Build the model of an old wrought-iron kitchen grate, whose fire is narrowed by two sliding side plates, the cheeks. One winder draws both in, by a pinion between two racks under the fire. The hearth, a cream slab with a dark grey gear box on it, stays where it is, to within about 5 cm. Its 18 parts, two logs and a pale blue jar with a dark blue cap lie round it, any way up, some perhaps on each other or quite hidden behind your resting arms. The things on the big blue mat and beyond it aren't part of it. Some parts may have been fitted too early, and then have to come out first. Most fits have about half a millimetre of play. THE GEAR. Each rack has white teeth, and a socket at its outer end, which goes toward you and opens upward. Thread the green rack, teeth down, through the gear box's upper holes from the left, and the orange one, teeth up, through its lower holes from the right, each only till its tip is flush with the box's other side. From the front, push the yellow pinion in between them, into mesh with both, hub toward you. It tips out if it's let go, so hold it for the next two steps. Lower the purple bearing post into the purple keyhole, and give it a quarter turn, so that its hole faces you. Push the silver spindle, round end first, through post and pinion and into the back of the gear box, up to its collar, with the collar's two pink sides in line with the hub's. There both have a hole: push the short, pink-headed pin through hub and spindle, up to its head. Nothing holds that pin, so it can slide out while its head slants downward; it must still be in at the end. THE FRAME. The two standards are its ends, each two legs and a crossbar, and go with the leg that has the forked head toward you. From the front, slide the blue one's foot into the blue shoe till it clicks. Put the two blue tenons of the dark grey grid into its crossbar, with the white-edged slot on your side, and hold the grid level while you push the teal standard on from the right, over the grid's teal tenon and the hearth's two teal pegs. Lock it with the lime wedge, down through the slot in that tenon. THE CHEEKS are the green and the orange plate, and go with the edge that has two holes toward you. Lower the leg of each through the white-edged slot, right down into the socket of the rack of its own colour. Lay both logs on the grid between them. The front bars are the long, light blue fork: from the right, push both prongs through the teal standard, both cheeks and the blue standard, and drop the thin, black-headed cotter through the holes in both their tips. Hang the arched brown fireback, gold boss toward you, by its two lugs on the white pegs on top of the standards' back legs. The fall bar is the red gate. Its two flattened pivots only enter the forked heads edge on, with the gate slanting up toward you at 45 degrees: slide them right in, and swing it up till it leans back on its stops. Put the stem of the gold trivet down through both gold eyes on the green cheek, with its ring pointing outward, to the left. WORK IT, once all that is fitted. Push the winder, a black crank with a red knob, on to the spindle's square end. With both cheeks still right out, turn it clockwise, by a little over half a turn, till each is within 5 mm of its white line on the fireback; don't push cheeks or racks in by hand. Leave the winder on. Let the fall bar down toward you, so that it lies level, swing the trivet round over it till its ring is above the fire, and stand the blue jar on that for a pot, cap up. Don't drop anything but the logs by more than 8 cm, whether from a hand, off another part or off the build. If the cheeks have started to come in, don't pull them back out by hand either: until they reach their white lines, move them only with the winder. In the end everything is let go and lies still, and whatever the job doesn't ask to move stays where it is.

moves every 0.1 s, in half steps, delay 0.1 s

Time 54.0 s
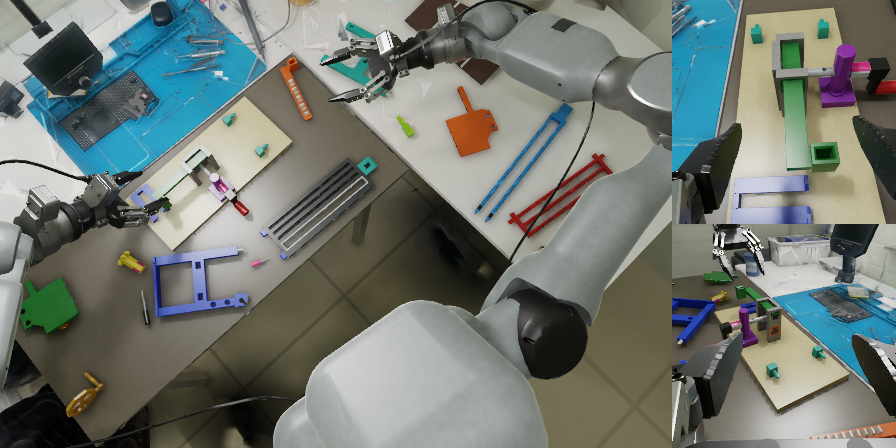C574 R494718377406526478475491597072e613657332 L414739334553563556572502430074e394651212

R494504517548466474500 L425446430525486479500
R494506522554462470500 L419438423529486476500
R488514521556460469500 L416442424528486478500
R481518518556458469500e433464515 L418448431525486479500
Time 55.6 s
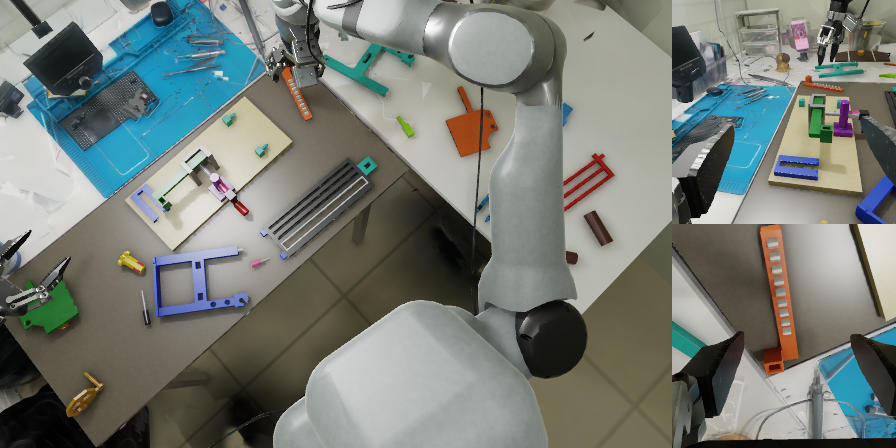C574 R477747398486598514406491467071e554638341 L382715302553517583584501446079e395667177

R494516526511486492500e483520508
R491514515509488495500
R495508506504494497500
R497504501
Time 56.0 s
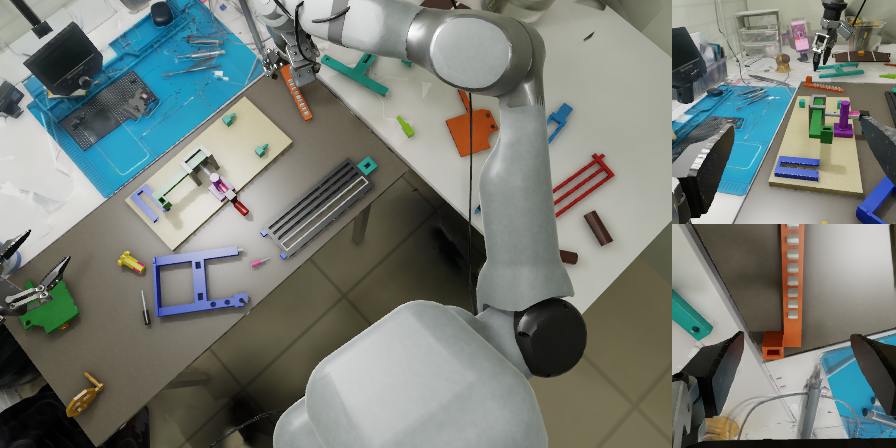C574 R475750403490597520409499458071e550642341 L382715302553517583584501446079e395667177

hold
hold
hold
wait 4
R500518504500500500479
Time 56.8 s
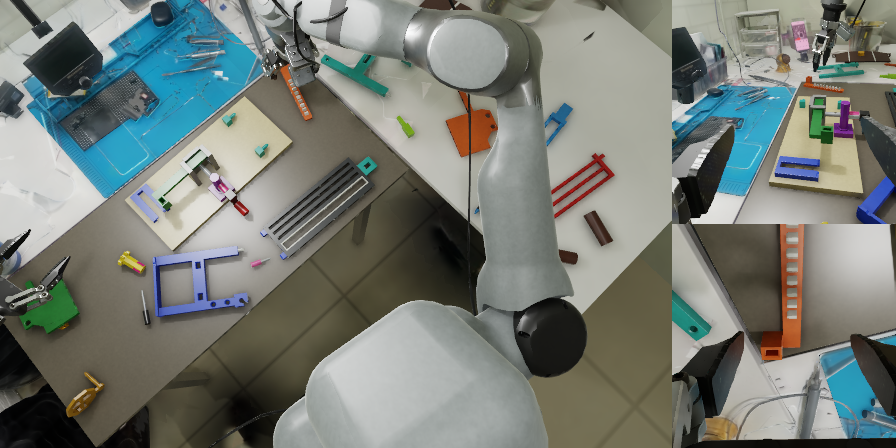C574 R475750403490597520409499458071e549642342 L382715302553517583584501446079e395667177

R500536509502500501479
R500546509500500500486
R500548509
R499542511
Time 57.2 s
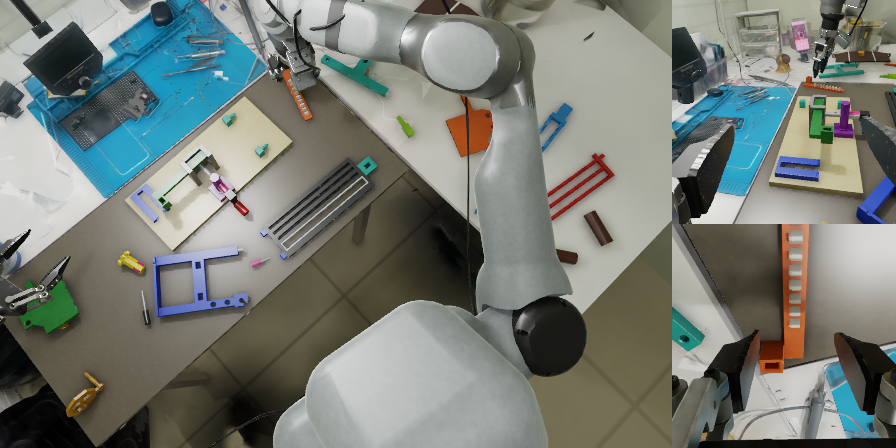C574 R475757404490597520409499457051e548646343 L382715302553517583584501446079e395667177

R498536508
R498530508
R498526508
R499520506
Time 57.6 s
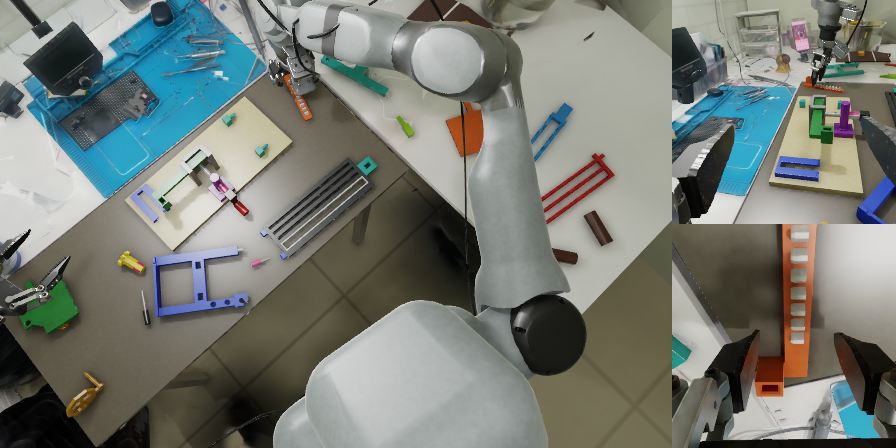C574 R475764406490598520409499457051e545651344 L382715302553517583584501446079e395667177

R498512504
R499506502
hold
hold
